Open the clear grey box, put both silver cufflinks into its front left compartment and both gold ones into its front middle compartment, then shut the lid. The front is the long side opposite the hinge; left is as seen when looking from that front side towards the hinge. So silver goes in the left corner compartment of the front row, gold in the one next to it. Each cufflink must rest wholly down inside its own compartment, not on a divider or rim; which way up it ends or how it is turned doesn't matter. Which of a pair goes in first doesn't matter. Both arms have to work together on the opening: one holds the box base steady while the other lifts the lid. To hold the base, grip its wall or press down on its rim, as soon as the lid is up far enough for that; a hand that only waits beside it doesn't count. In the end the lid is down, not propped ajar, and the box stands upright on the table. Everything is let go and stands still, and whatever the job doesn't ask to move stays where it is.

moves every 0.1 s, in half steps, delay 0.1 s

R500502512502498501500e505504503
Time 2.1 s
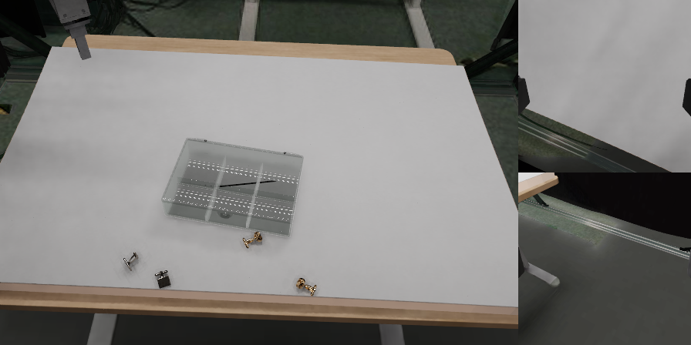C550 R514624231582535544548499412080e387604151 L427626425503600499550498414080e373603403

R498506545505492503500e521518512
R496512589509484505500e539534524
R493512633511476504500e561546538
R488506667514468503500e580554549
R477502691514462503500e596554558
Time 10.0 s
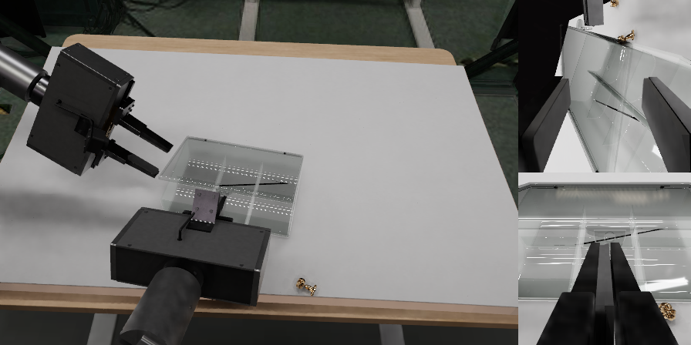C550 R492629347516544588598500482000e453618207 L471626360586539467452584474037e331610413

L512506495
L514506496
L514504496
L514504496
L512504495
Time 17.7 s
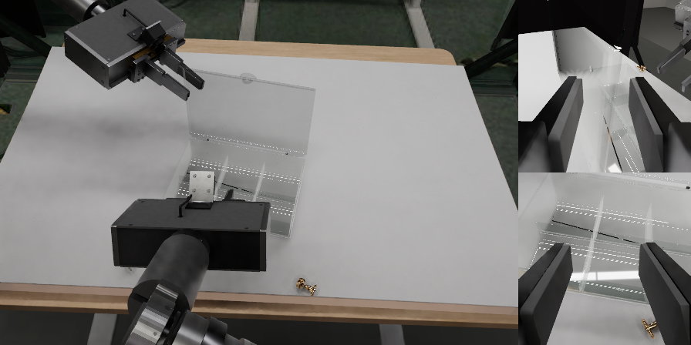C550 R490628348508557582600494495032e463613213 L481613382579525443443492418023e343585440

R499494497496498500500
R499494497496498500500
R499494497494498499500
R498494499494498499500
R500494500494498499500
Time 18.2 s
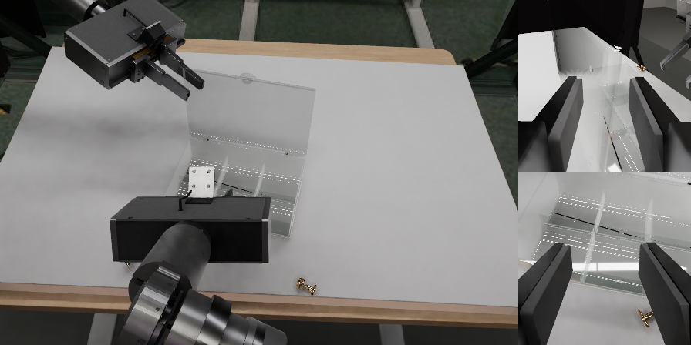C550 R490627347506561579600493497032e465611215 L481613382579525443443492418023e343585440

R499494497
R499494497496500500500
R499496497493498501500
R500492500494498499500
R500494500494498499500
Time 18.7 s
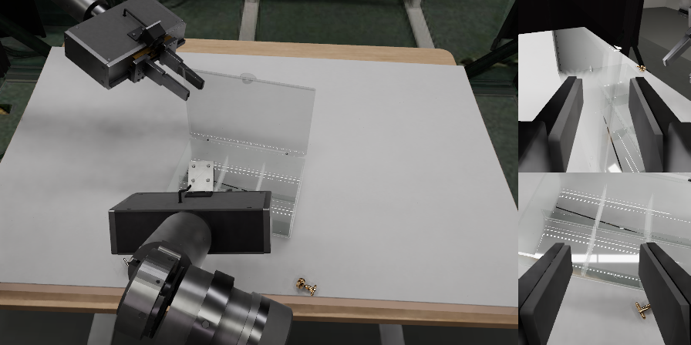C550 R490626346506565575600493499032e468610218 L481613382579525443443492418023e343585440

R498494499
R499494497496498500500
hold
R501496503
hold
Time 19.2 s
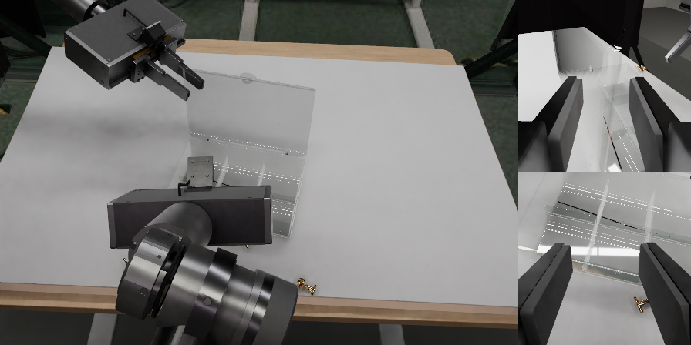C550 R489625346505568573600492501032e470608220 L481613382579525443443492418023e343585440

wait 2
R498506499496500498500e500498504
R492522498488496498500e498494520
R483540493474490497500e499486538
R475548488464488499500e499478556
R468548480458486497500e497470567
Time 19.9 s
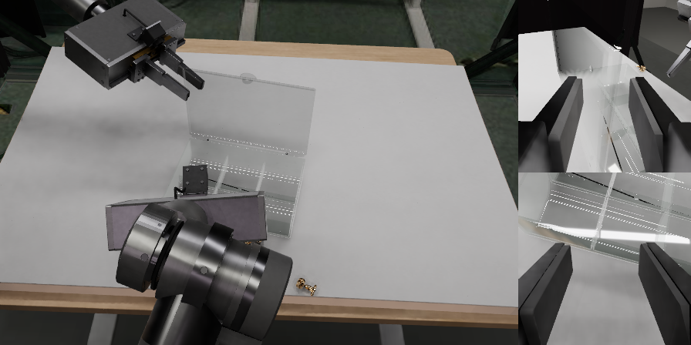C550 R486633343502581559599492507032e469605227 L481613382579525443443492418023e343585440

R464544471452482496500e495466575
R460534460449482497500e492460578
R461520455449484497500e489460574
R465506456454484497500e486460567
R469496458460486498500e486466554
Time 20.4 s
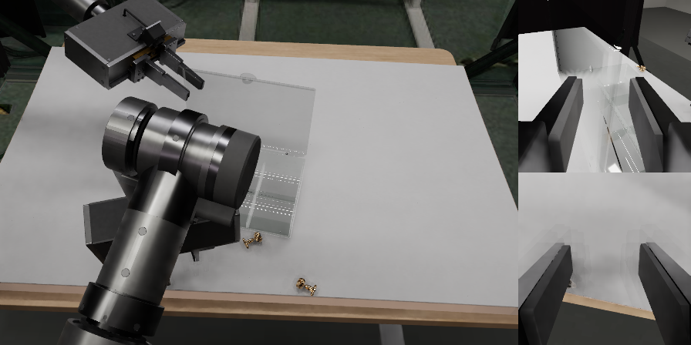C550 R478643331499598519597496524032e468597243 L481613382579525443443492418023e343585440

R475492466470490500500e489474540
R486490481483494498500e494484524
R494494494494498499500e497494510
hold
hold
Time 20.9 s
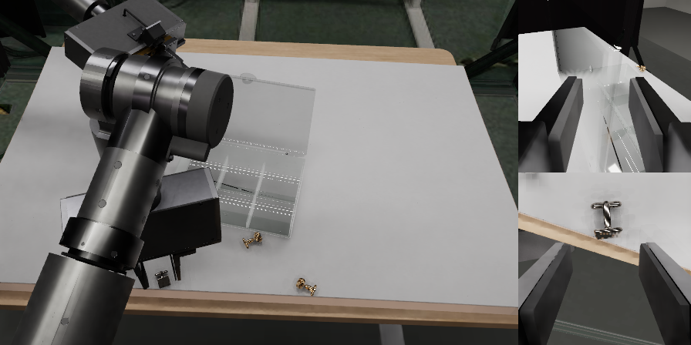C550 R474642325499600500595501530032e466592251 L481613382579525443443492418023e343585440

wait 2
R500510504
R500520509500502500500
R497524505
R497526501
R499520497
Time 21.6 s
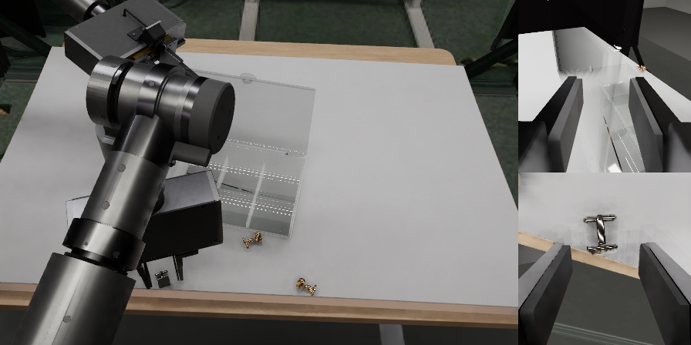C550 R474645326500600500595500530032e465592251 L481613382579525443443492418023e343585440

R499512497
R501508498
R501506498
R500504500500500500495
R500502500500500500495
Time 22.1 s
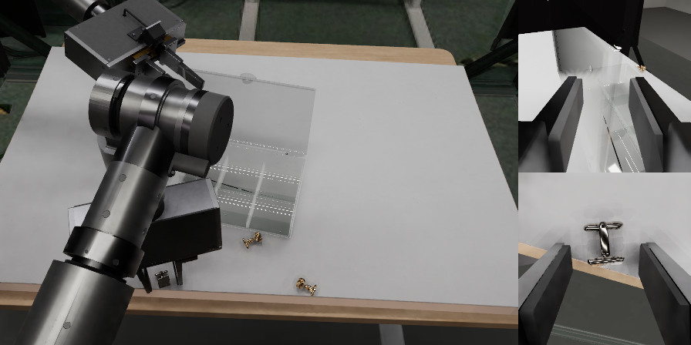C550 R473648326499600500595501530031e464593250 L481613382579525443443492418023e343585440

R501500498500500500492
R500500500500500500492
R500500500500500500492
R500500500500500500492
R500500500500500500492
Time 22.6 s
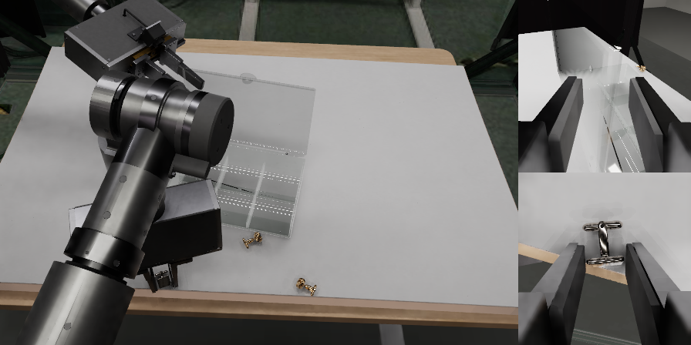C550 R474648326499600500596501530018e464593250 L481613382579525443443492418023e343585440

R500500500500500500493
R500500500500500500494
R500500500500500500495
R500500500500500500495
R500490500500500500506
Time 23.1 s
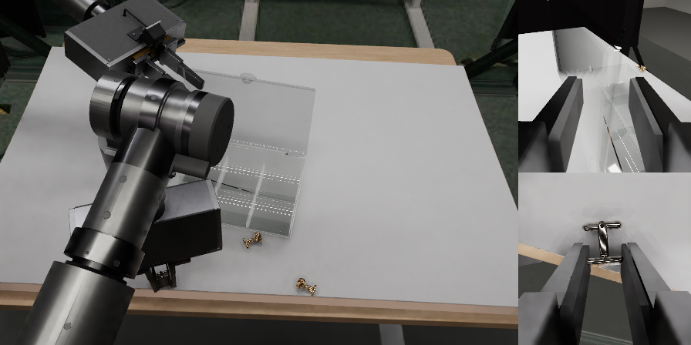C550 R474648326499600500595501530014e464593250 L481613382579525443443492418023e343585440

R499480502
R500478504
R501476503e516488504
R499476502502504501500e514492499
R503478504504506500500
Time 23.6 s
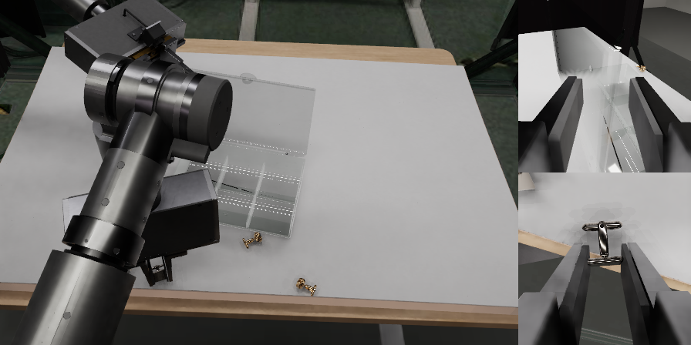C550 R473643326499600500596501529014e465592250 L481613382579525443443492418023e343585440

R502480501511516501500
R501480498516524504500
R501482498515524506500
R501482498515526506500
R501490498510514503500
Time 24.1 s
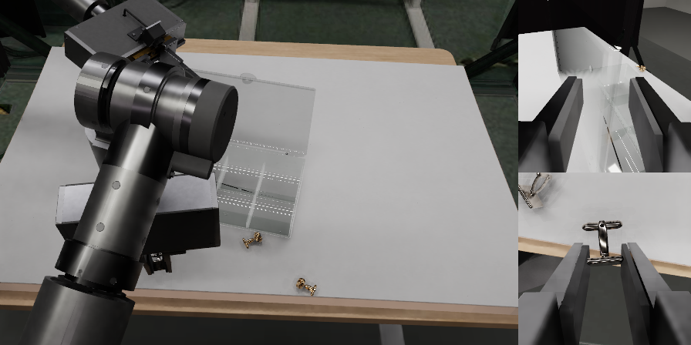C550 R473637327497599513600502510014e466595247 L481613382579525443443492418023e343585440

hold
hold
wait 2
R500498516503502499500e503494506
R503498557508508502500e511476522
R506494597511516504500e521454541
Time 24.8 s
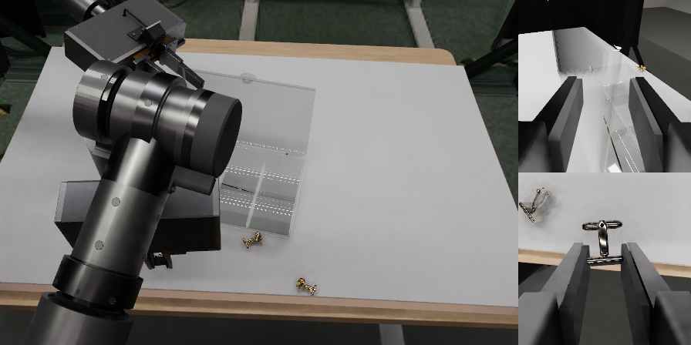C550 R474637332496598518600503505014e467594248 L481613382579525443443492418023e343585440

R512488619514524503500e525438550
R521484619517526502500e525434550
R527484597515524501500e516442541
R523486558508516502500e510460528
R511492522503506499500e504482514
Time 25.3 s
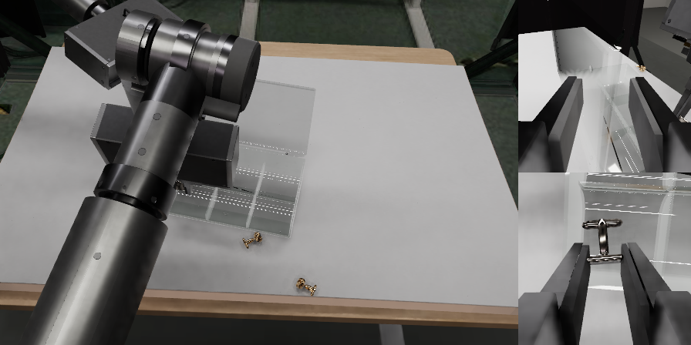C550 R479634358498595531598508484014e471582257 L481613382579525443443492418023e343585440

R502498505
hold
hold
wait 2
R500510500
R500520500499502502500
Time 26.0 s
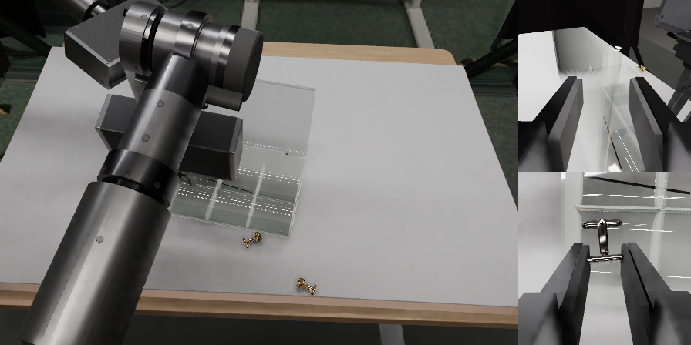C550 R479634359499595531598507483014e471580258 L481613382579525443443492418023e343585440

R500524500
R500524500500502500500
R501524498500504500500
R498526499
R496526500e481514501
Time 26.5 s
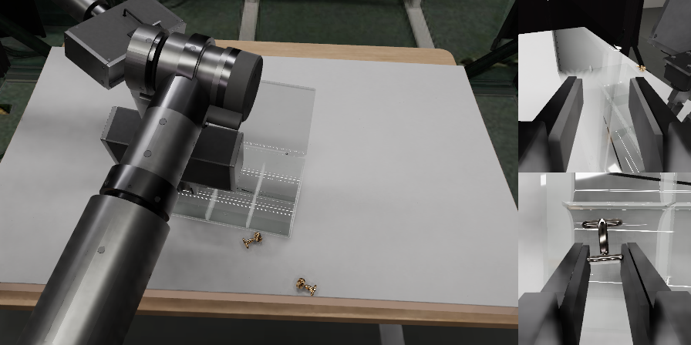C550 R479640359499595531598507481014e469582257 L481613382579525443443492418023e343585440

R494524499e481514501
R488520500
R496516500
R497510501499500502514
hold
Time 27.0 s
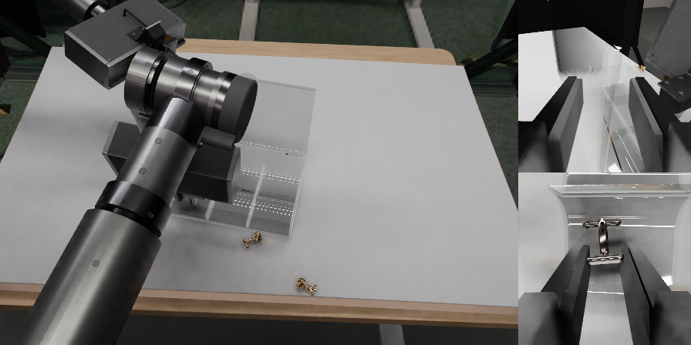C550 R478646359499595530598507480023e467584257 L481613382579525443443492418023e343585440

R500500500500500500494
R500500500500500500492
hold
hold
hold
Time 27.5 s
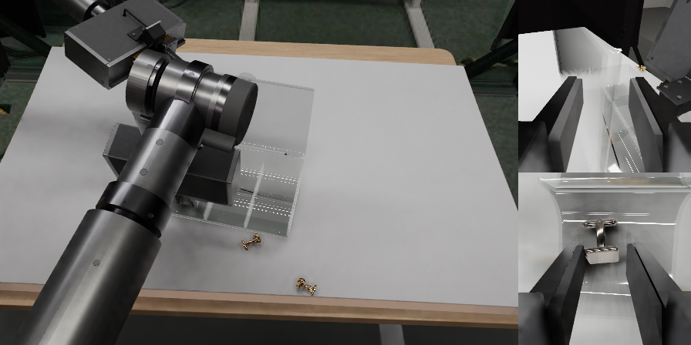C550 R478646359499595530598508480020e467584258 L481613382579525443443492418023e343585440

hold
R500490500
R502480501
R504476502
R504474500
R504474500
R506476501
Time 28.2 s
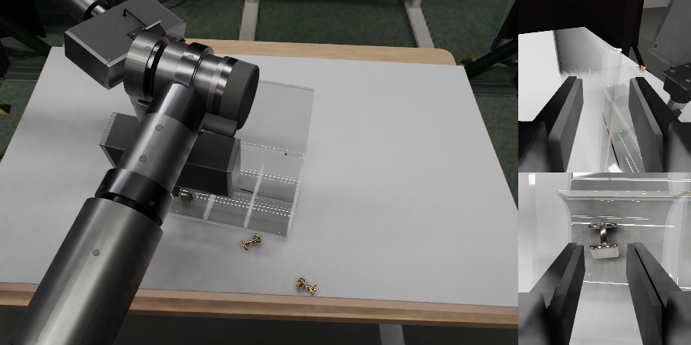C550 R478640359498595530598508481020e468583258 L481613382579525443443492418023e343585440

R506476501
R505476498e496498503
R504476497500502500512e494498506
R498476499499504502512
R497480494490514501500
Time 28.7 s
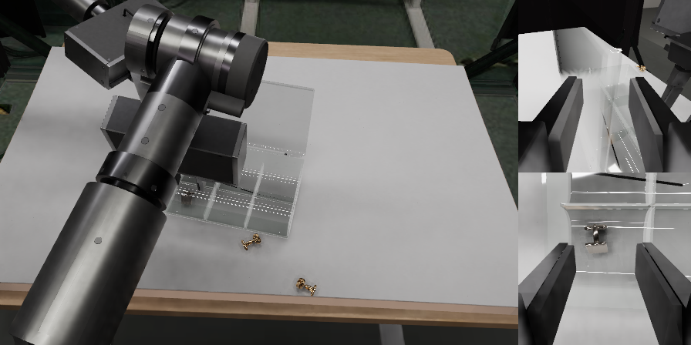C550 R480635358499596529598508480030e468580260 L481613382579525443443492418023e343585440

R495482488483524502500
R488480489482524504500
R488480489482524504500
R493488496490512501500
R496494503
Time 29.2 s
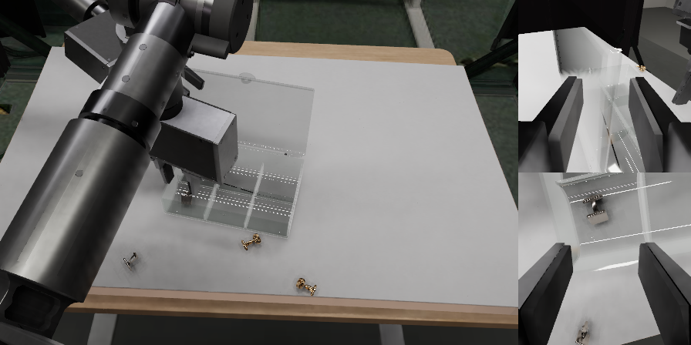C550 R478630355501599515591506459032e466573266 L481613382579525443443492418023e343585440

hold
hold
R497502496500502500500e501502498
R488508484497510501500e501512494
R478518470494520503500e501522487
R467526457491528504500e500532479
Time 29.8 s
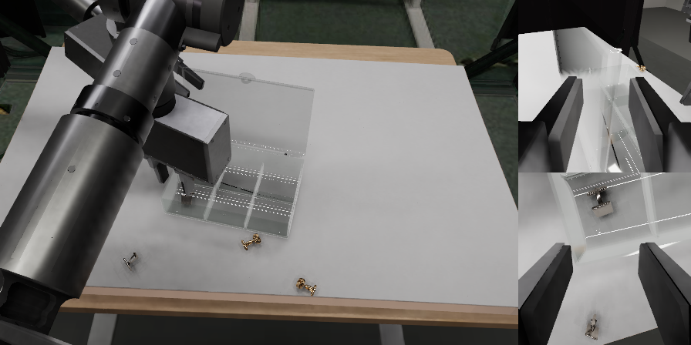C550 R475631352500599513587506452032e466575265 L481613382579525443443492418023e343585440

R459532446491530504500e501540473
R454536438489530503500e501544469
R453538435487530502500e499540470
R455534441490524501500e498536471
R463526450492518502500e497530476
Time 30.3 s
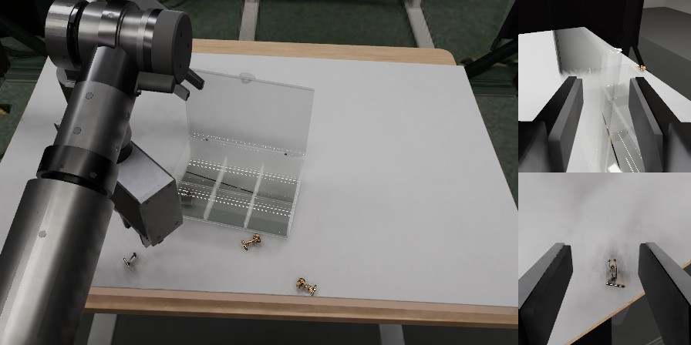C550 R463639336500600503569502428032e466584259 L481613382579525443443492418023e343585440

R479518468495510502500e499518486
R491508488e500506496
hold
hold
hold
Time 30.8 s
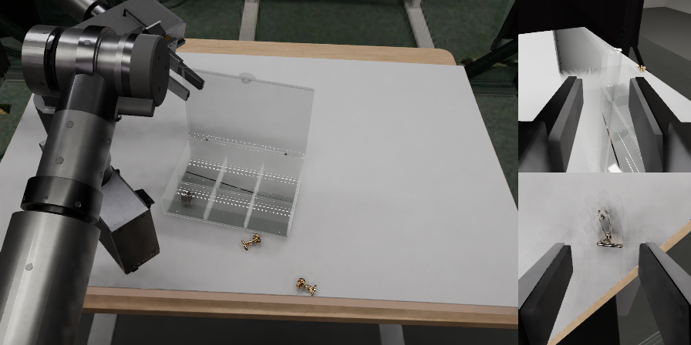C550 R460642332499600501566501425032e466587256 L481613382579525443443492418023e343585440

hold
R503510499498504499500
R504520500498506499500
R503524499500506500500
R502524496500506500500
R502514496
R501508498
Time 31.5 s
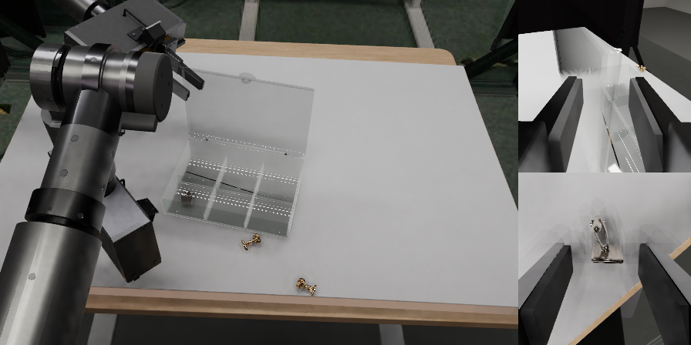C550 R461646332499600500563501422032e465589255 L481613382579525443443492418023e343585440

R500508500
R500508500
R500506500
R500502500500502500495
R500500500500502500495
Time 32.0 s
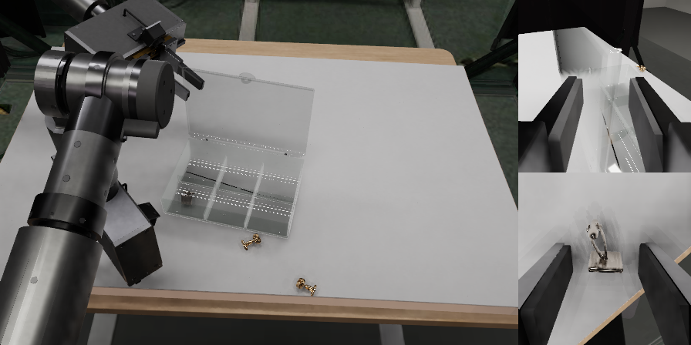C550 R461648332499600500562501422030e465589255 L481613382579525443443492418023e343585440

R500500500500500500492
R498502499500500500492
R500500500500500500492
R500500500500500500492
R500500500500500500492
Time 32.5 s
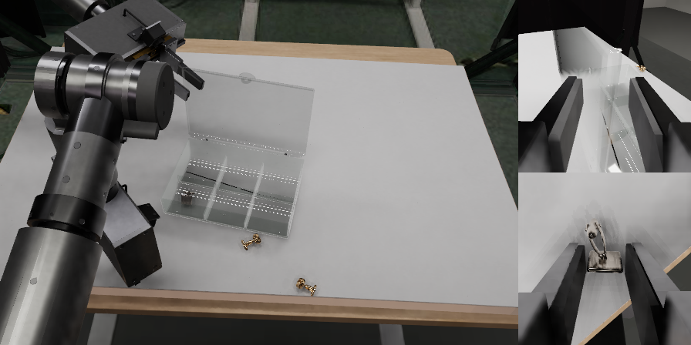C550 R461648332499600500562501422017e464589255 L481613382579525443443492418023e343585440

R500500500500500500493
R500500500500500500494
R500500500500500500494
R500500500500500500495
R500500500500500500506
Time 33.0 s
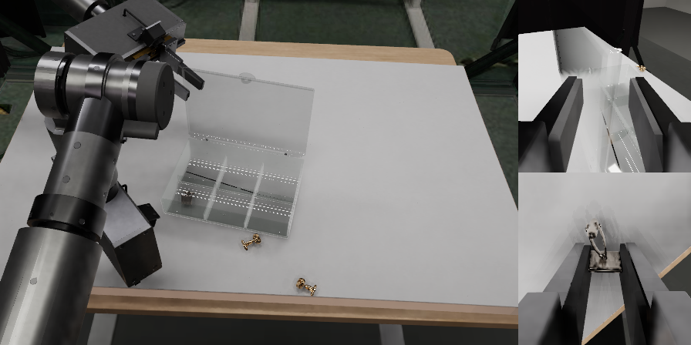C550 R461648332499600500562501422013e464589255 L481613382579525443443492418023e343585440

R500490500
R499482502
R499478502e493498505
R499478502e493498505
R497478505502498501500
